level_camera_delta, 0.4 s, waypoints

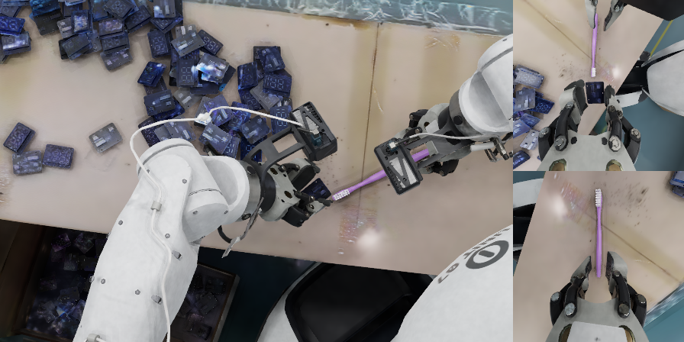R 222 960 199, -38 91 -19, -45 0 89, 26. L 80 917 142, 68 73 11, 47 -31 -83, 32. Camera 1009, 0 98 18, 100 0 0

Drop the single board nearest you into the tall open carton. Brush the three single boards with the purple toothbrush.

R511520504500500500501 L500500500500500500468
